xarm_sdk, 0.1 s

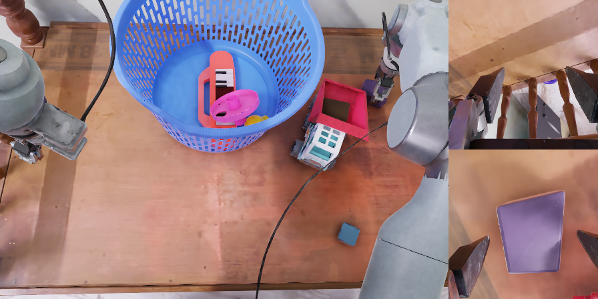R 644 -486 43, 4 -12 -99, -95 30 -7, 86. L 389 306 259, 17 24 -96, -91 41 -6, 59. Camera 144 2 865, 35 -5 -93, -1 -100 5
right.set_servo_cartesian([643.7, -485.8, 43.4, -175.8, -6.1, -107.9])
right.set_gripper_position(721)
left.set_servo_cartesian([389.0, 306.0, 259.1, -176.7, 16.8, -113.4])
left.set_gripper_position(497)

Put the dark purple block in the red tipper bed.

right.set_servo_cartesian([643.7, -485.8, 43.4, -175.7, -6.1, -108.1])
right.set_gripper_position(382)
left.set_servo_cartesian([389.0, 306.1, 259.3, -176.7, 16.8, -113.4])
left.set_gripper_position(506)
